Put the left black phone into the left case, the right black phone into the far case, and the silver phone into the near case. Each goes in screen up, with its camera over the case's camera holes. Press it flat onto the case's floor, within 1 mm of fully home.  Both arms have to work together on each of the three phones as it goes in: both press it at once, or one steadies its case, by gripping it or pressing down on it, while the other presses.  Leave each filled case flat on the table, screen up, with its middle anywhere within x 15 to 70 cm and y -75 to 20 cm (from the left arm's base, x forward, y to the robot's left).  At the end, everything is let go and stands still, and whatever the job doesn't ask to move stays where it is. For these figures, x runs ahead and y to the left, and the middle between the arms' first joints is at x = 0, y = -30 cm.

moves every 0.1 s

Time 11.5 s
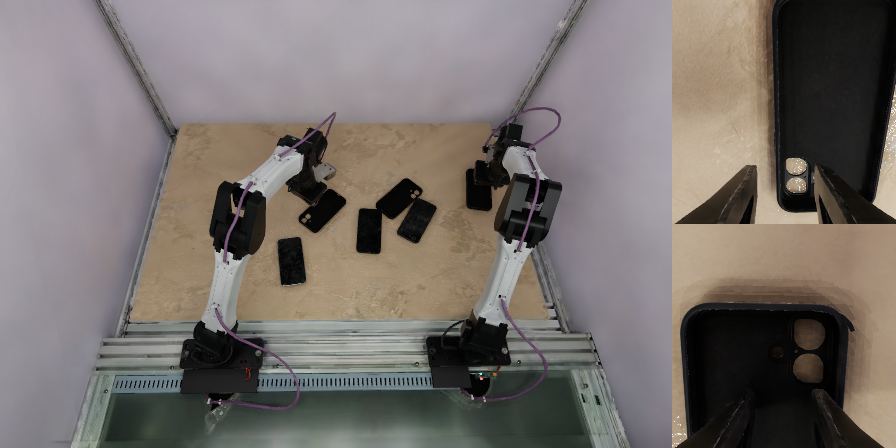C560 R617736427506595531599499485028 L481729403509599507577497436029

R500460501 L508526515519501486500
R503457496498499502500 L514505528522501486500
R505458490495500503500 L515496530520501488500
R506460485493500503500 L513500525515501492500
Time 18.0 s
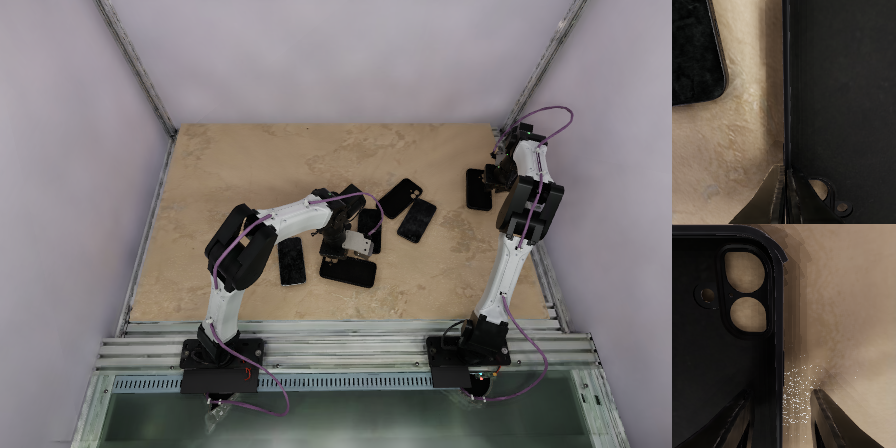C560 R623737420503599511599499484028 L504735362516598494478497403000

L504503495500503495500
L503503495499502496500
L503501495499502496500
L503503494499502496500
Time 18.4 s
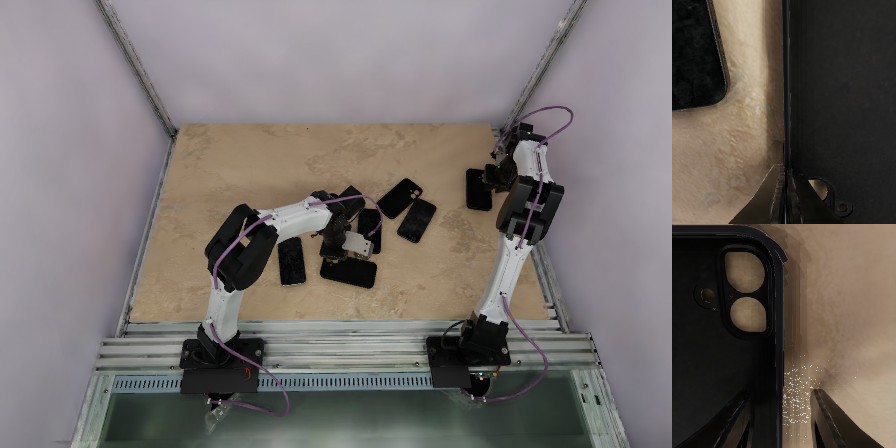C560 R623737420503599511599499484028 L504736362518598495477499403000

L502506493498502497500
L502507492498502497500
L502506493498502497500
L502507493497502498500
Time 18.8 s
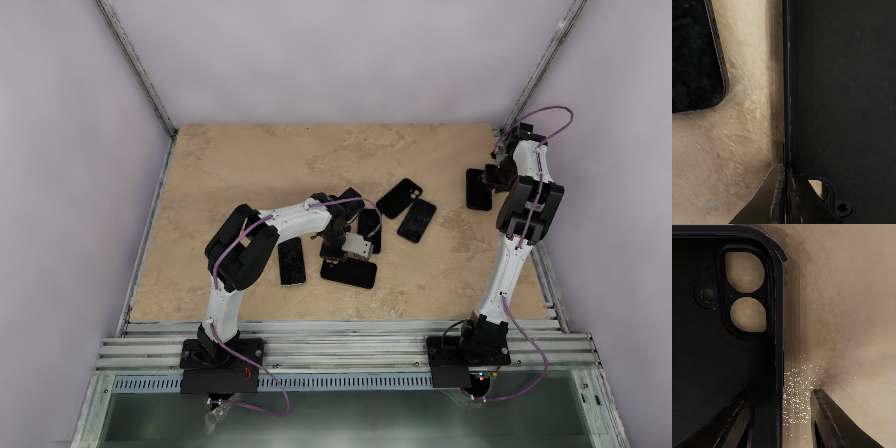C560 R623737420503599511599499484028 L505737362519598496477500403000

L501506493497502498500
L501505493497502498500
L501505492497502498500
L501505492497502498500
L501506492497502498500
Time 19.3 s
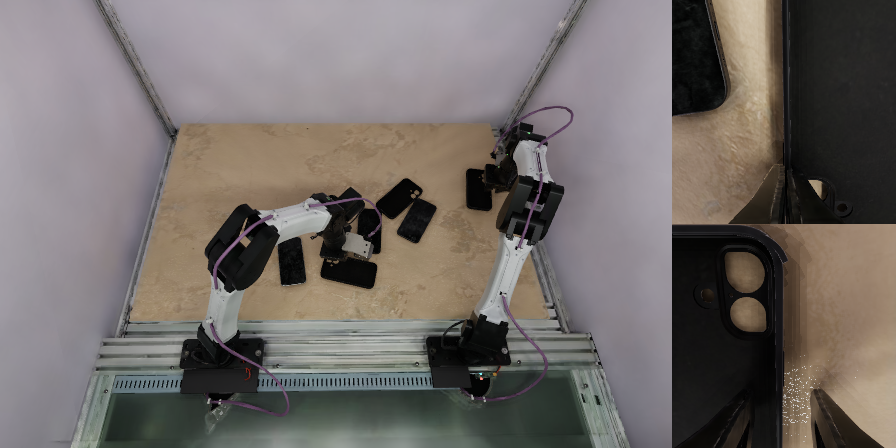C560 R623737420503599511599499484028 L505737363519598496477501403000

L501505492497502498500
L500505492497501499500
L499503493497501500500
L498503494
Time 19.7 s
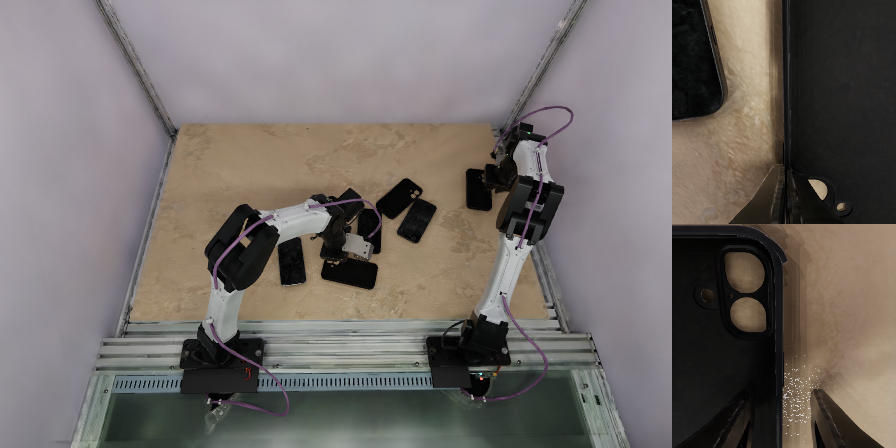C560 R623737420503599511599499484028 L505738362520598496476501403000

L498503495
L498503494
L498503494
L498503494
L498503495
L498502495
L498503494
L498503494
L498502494497500500530
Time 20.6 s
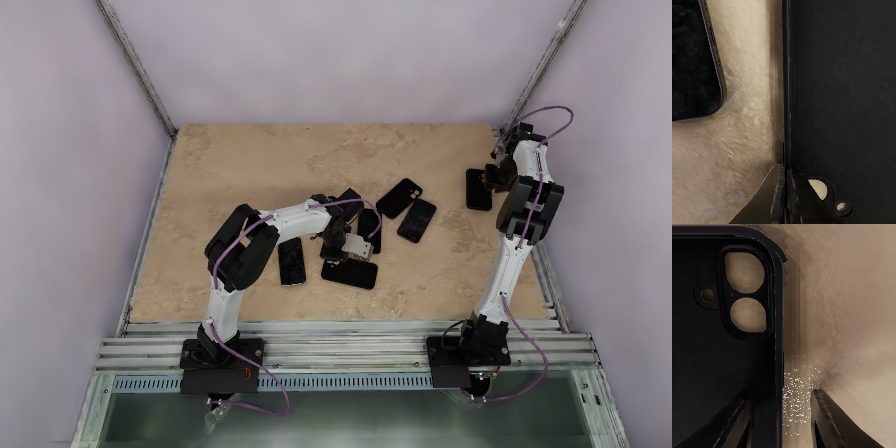C560 R623737420503599511599499484028 L505738362521598495476500403003

L498503495497500500530
L498502496498500501524
L496502493497500502500
L496502493497500503500
L496502493497500503500
L496501493497500502500
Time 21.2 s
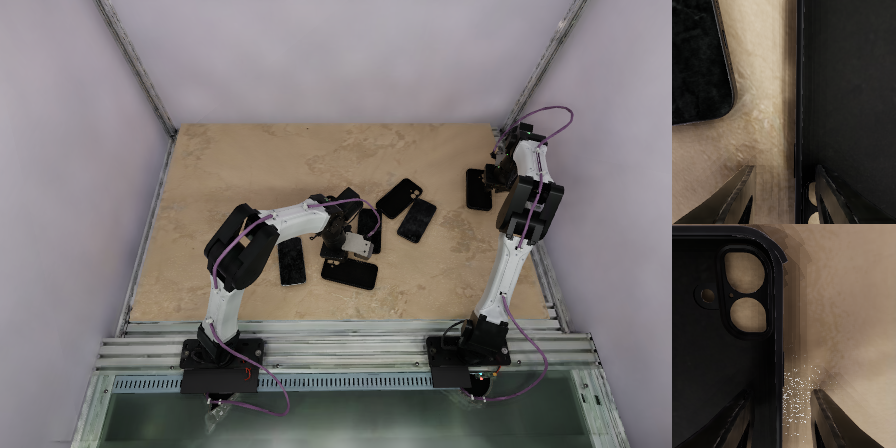C560 R623737420503599511599499484028 L506738363523597496476502403030

R500499500500501500472 L496488493497500502500
R500500500500501500472 L496475493497500502500
R500500500500500500484 L496470494497500502500
L502464503
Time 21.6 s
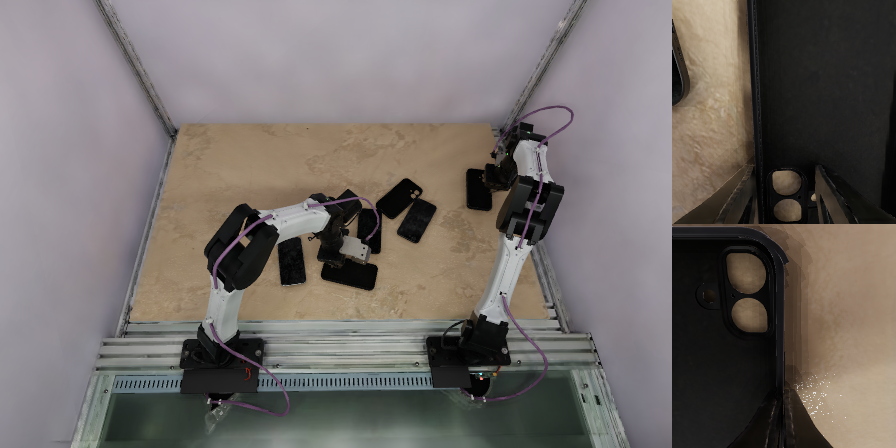C560 R623736420503599511599499484000 L503738358518598487476492403030

R500491500 L509455507506497497500
R500481500 L515447508509494495500
R500474500 L521450502511487493500
R499471498 L526454497513480491500
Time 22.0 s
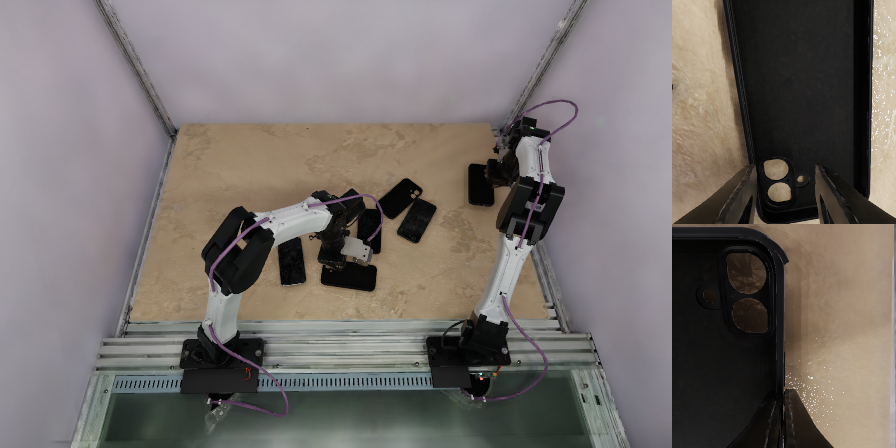C560 R623731422504599514599498484001 L504731353516598485479489403030

R492470488498503501499 L526461496513476490471
R487468479497507501499 L522470497512475491471
R482464472496509501499 L521474504512475492483
R475461466499512500499 L523474508513475491500
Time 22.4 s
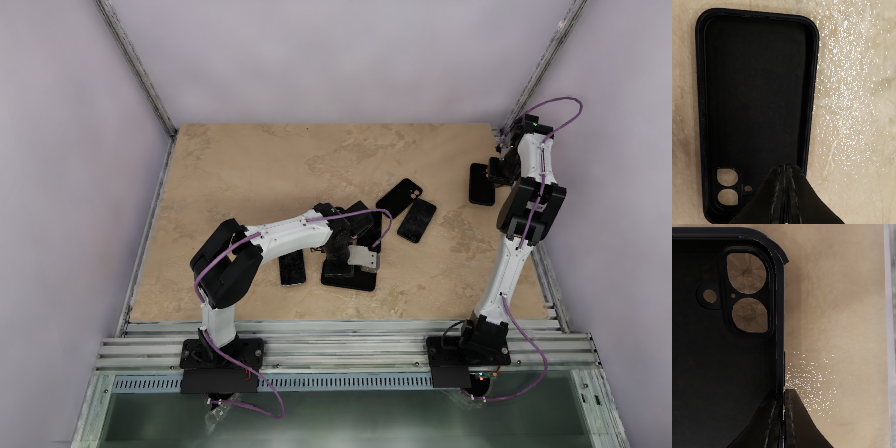C560 R621727417503599510597499478001 L507727344518598489495489401000

R470461464502515499499 L525472508514475489500
R468469462503516499499 L525470507514476489500
R471480468505518498499 L526468507514476487500
R474492472505519497499 L527468508514476487500
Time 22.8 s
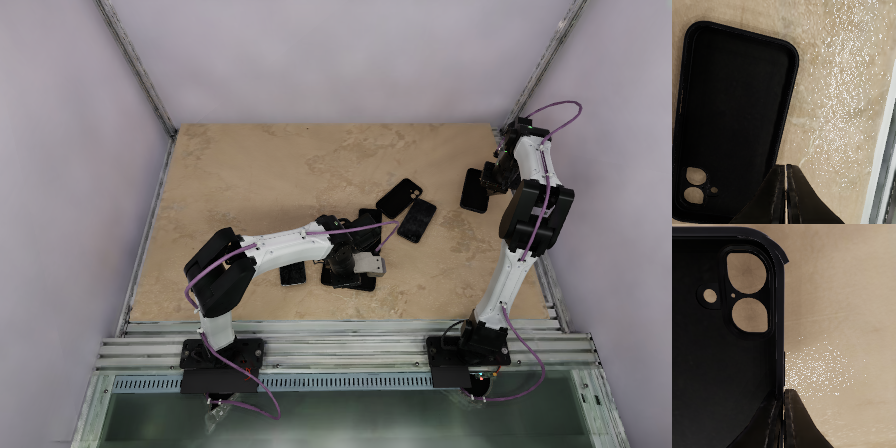C560 R611720404504600507593499464001 L510726338520598494511492401000

R474501471504519497499 L526469507513476487500
R474502471504520497499 L527469506512475486500
R474499471506520497499 L528468506512475485500
R475496471506520497499 L527468506512475485500
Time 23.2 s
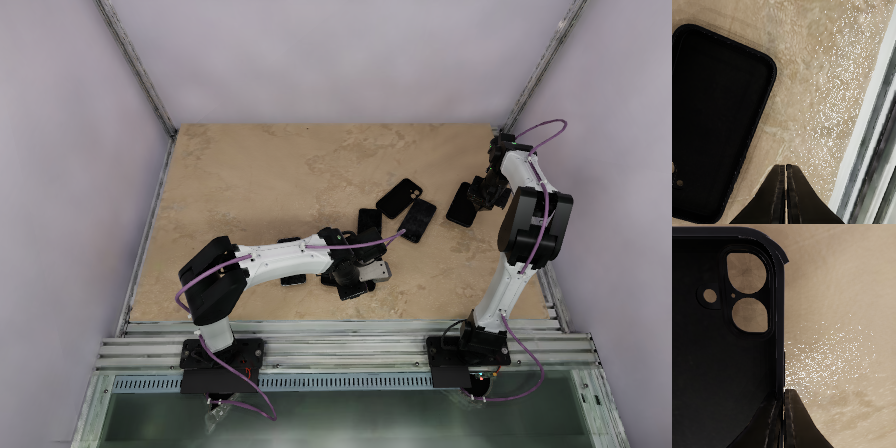C560 R602723393506600504586497449001 L513724333522597499527493404000

R475494470506520497499 L525469513512480485500
R475495470506520497499 L522471519512485486500
R475498469505520497499 L519473523512489487500
R474499466504520497499 L518474523512491488500
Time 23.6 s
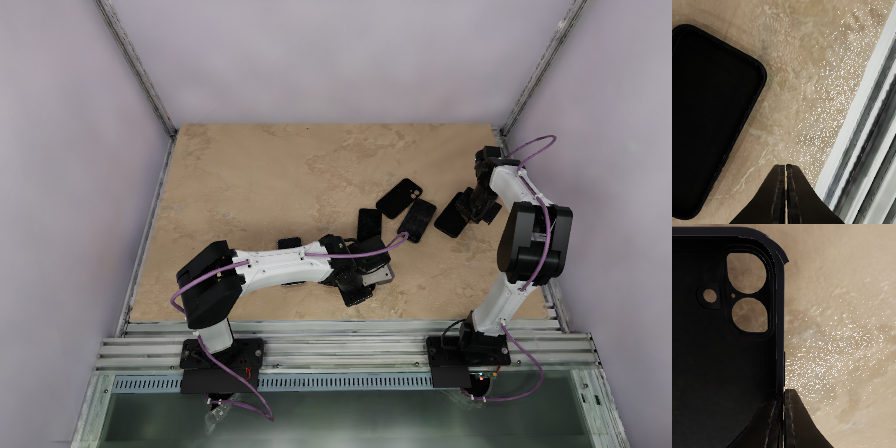C560 R594724383508600505576497435001 L514723330524597503536494407000

R475499465504521498499 L517474523512493488500
R476499465503521498499 L517474523511493488500
R476500464503521498499 L517475521510495489500
R475500464502521498499 L515481516508497491500
